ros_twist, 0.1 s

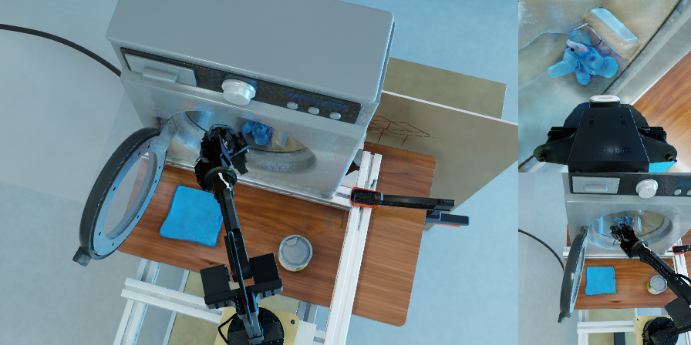R 318 131 148, 36 -7 -93, -69 -70 -21, 32. Camera -37 -21 1227, 29 8 -95, 27 -96 0

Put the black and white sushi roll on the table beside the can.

twist: {linear: {x: 0.000, y: 0.000, z: 0.000}, angular: {x: 0.00, y: 0.00, z: 0.00}}
gripper: {position: 0.000}
